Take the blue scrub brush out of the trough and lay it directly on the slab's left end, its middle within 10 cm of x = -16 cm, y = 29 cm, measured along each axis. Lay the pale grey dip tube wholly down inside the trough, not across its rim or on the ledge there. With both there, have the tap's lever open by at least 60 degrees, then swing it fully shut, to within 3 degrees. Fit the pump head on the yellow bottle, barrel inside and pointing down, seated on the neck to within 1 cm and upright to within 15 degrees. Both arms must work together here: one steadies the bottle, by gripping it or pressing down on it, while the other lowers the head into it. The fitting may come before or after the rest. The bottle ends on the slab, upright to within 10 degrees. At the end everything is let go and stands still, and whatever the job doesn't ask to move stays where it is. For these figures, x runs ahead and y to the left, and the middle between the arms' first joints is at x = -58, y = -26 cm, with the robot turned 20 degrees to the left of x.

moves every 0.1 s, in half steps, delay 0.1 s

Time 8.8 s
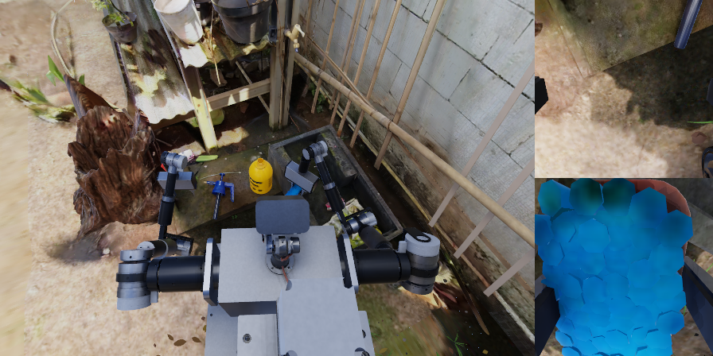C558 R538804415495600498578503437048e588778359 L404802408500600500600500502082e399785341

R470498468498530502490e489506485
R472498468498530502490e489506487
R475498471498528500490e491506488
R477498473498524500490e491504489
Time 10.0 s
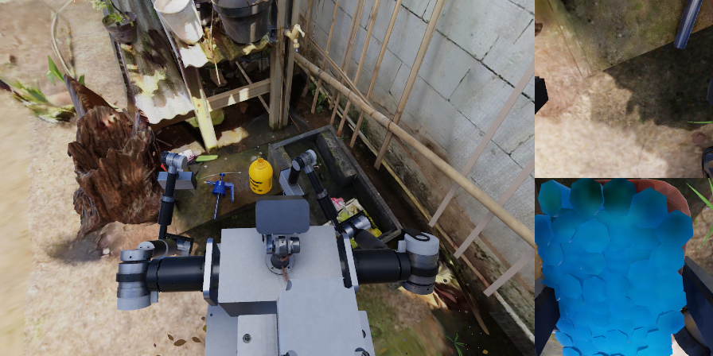C558 R526803401492600497540500408048e583780354 L404802408500600500600500502082e399785341

hold
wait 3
L512500505502504500500e502500502
L547496516506518498500e510498507
L597490527510534497500e519496515
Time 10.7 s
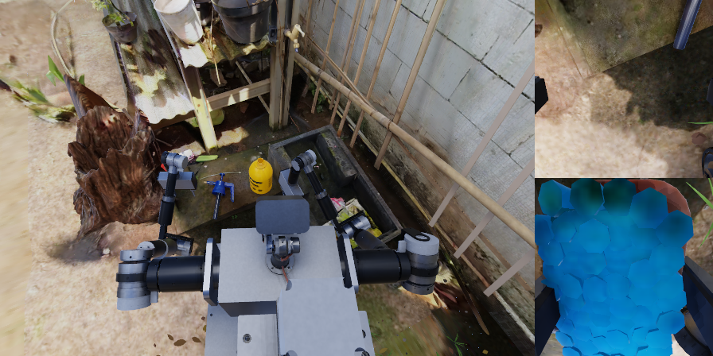C558 R525803401492600497540500408048e583781354 L406802409500600501600500499082e400784342

L645482527514548495500e529494522
L683476521516560493500e537492524
L708472503518568491500e543490526
L723468479521572489500e547488526
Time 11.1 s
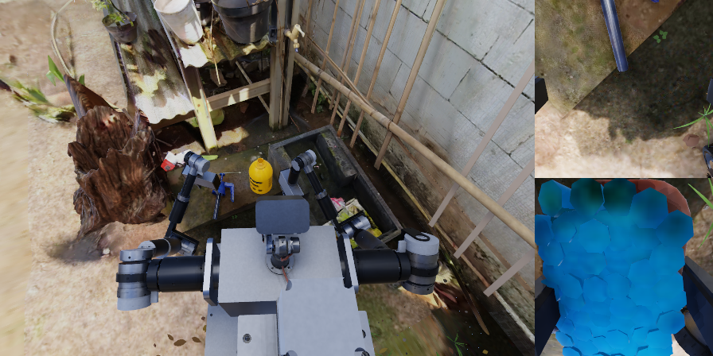C558 R525803401492600497540500408048e583781354 L438798414508599511593497462082e406783346

L723468451519572489500e549488525
L710468429515570489500e549486523
L685472415513564489500e545486520
L649476414511554491500e537488516
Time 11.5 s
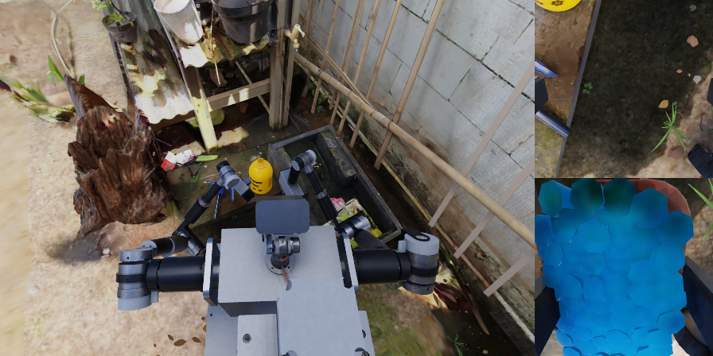C558 R525803401492600497540500408048e583781354 L483792403524596515561497421082e416781351

L606484425508542494500e529490512
L560490453506524496500e518494505
L523496481502508498500e508498502
L504500496
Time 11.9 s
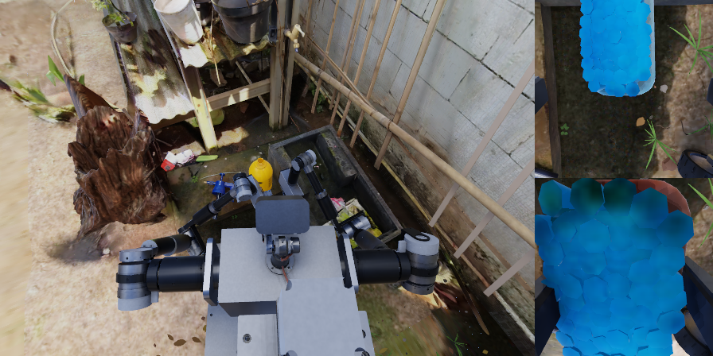C558 R525803401492600497540500408048e583781354 L502789390531594513539499408082e421779353

hold
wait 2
L514532509e496506492
L531592522e487520475
L527610521e486524469
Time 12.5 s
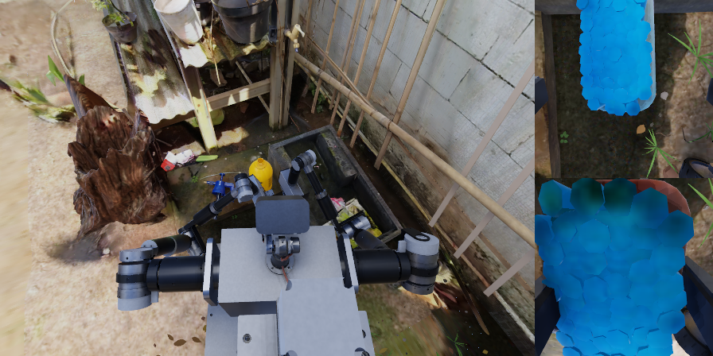C558 R525803401492600497540500408048e583781354 L506793392533593514539500408082e421780352

L510562507e493512484
L500514500
L500500500
hold
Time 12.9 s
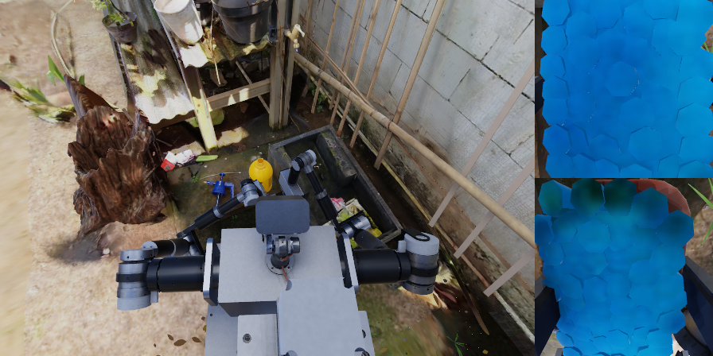C558 R525803401492600497540500408048e583781354 L508804394532594513539499408082e419782348

hold
L500502500500500500460
L500500500500500500460
L500500500500500500460
L500500500500500500460
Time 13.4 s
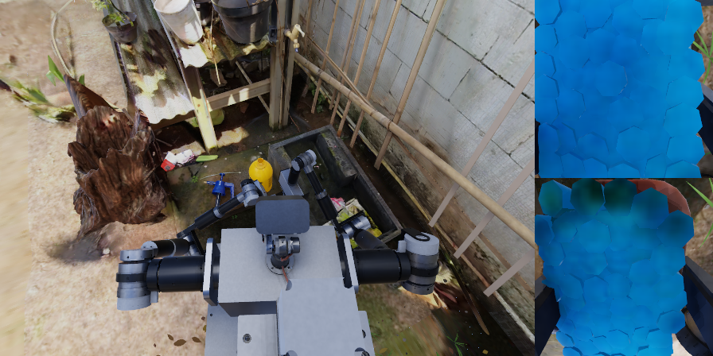C558 R526803401492600497539500408048e583781354 L508804394532594512539499408050e419782348

L500500500500500500460
L500500500500500500460
L500500500500500500460
hold
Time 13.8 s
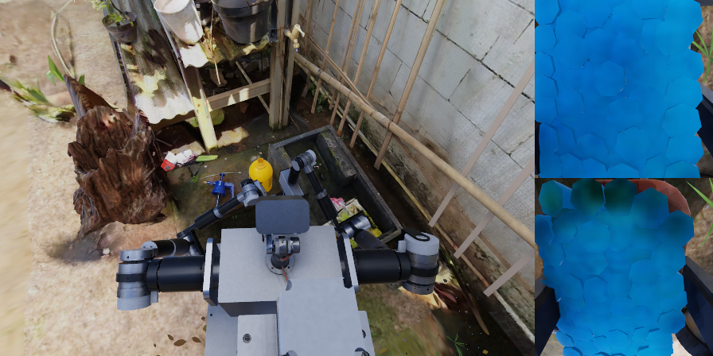C558 R526803401492600497539500408048e583781354 L508804394532594512539499408050e419782348

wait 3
R500500502500502502526
R500500500500502500526
R500500500500500500516
hold
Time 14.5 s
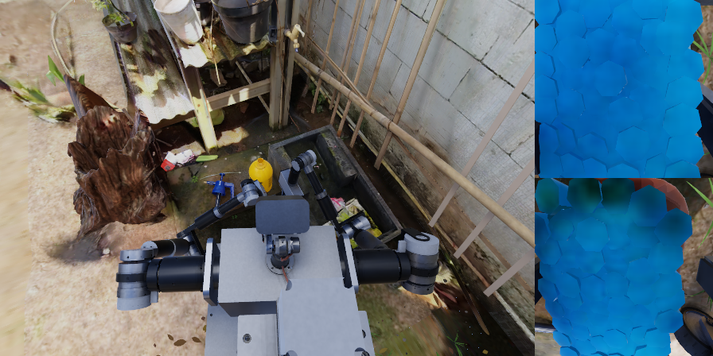C558 R525803401492600496539500408073e583780354 L508804394532594512539499408049e419782348

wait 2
R502478502
R504456504
R505442520
R504436532
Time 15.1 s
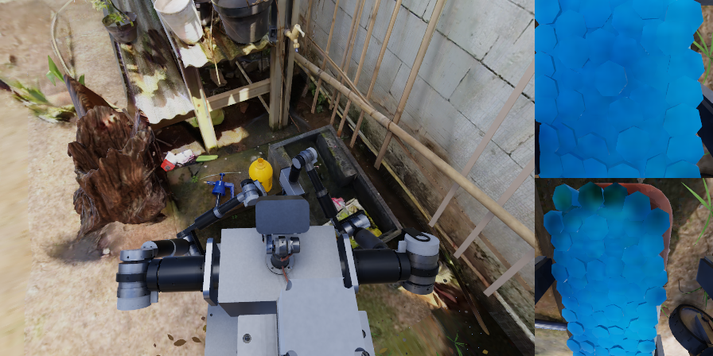C558 R526798401492600496540499408073e582778357 L508804394532594512539499408049e419782348

R503436550502500498500
R505438562502496498500e504442568
R504444570504490494460e508436571
R508452577507488490460
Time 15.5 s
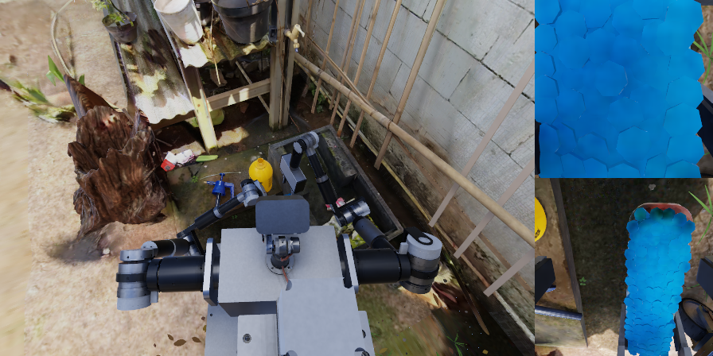C558 R527785412493600496542500409061e581768368 L508804394532594512539499408049e419782348

R505458566509482488482
R505462558509480486494
R504470548507482488500
R502474540507484490500
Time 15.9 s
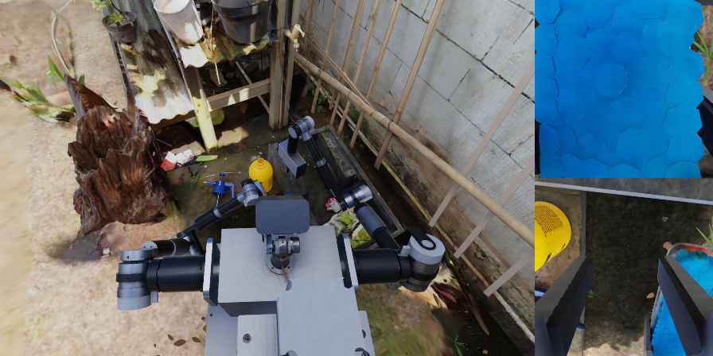C558 R528777425502600501553500415033e581756378 L508804394532594512539499408049e419782348

R501486522504492494500
R500496506
hold
hold
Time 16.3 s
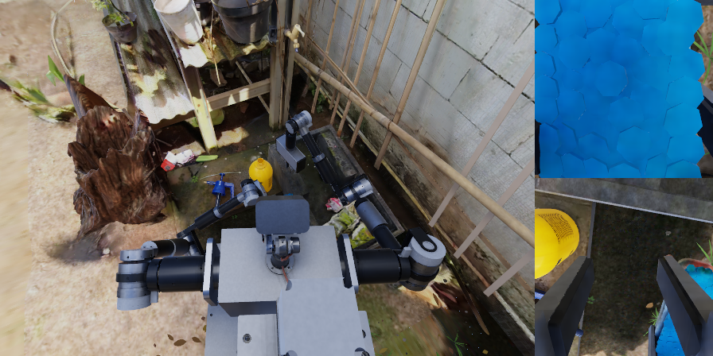C558 R528774429505600504557500418032e581752381 L508804394532594512539499408049e418782348

L492506502e492502498
L474524509498492498490e470506490
L447548519494480498490e441512481
L417568526492472496490e411516469
L388580530492468496490e386514456
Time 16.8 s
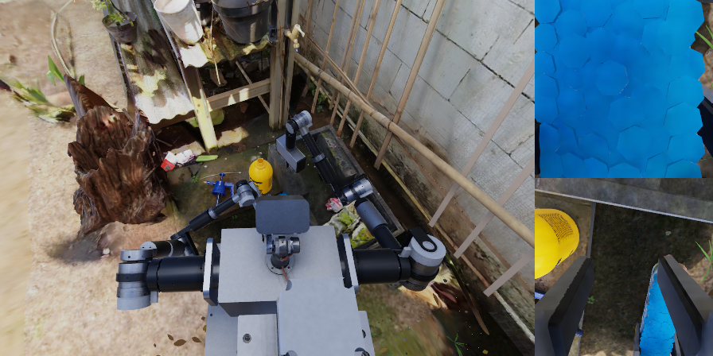C558 R528774429505600504557500418032e581752381 L501811397533594514547496412049e410784345

L360590531494462496490e367508447
L338588532496458496490e351496436
L316582527496456498490e343480430
L304568526500456498490e344462426
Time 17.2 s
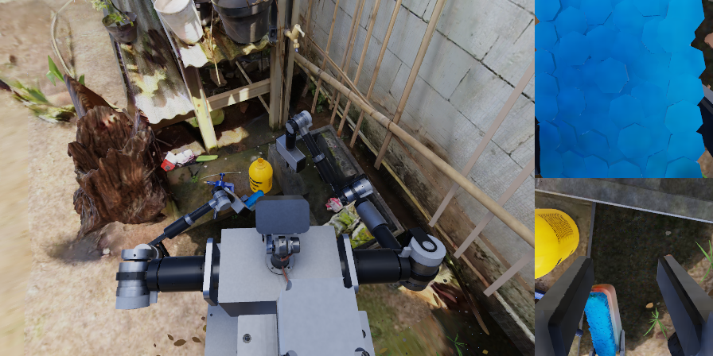C558 R528774429505600504557500418032e581752381 L472828404532593520570490429049e382784334

L299550522504458498490e348444424
L299530520506462500490e356428426
L307510516508466502490e371416435
L323492515510470503490e387408442
